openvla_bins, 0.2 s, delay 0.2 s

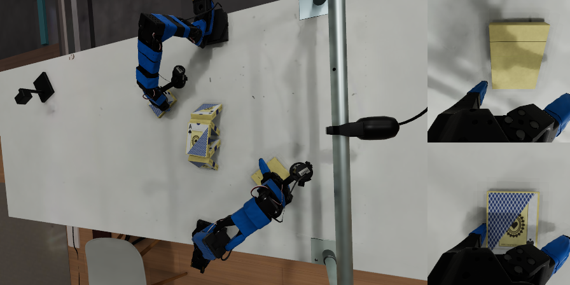R -165 -126 732, 13 20 97, -60 -76 24, 85. L 182 99 589, 46 -16 87, -62 -76 19, 84. Camera 645, -36 7 -93

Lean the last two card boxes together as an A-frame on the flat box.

129 126 126 136 135 124 191 128 128 128 128 128 128 191
